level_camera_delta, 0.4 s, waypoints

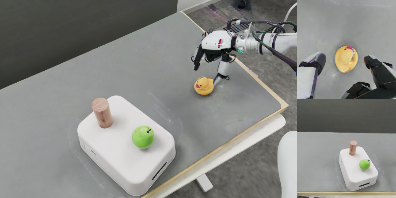R 186 651 528, -18 97 -16, -69 -1 72, 67, tips 33 22 153, 31 116 160, 2 70 89, -17 70 84, -36 71 81. Camera 753, -1 84 55, 100 1 0

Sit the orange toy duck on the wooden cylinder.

R502504504500502500497t500499500i500501500
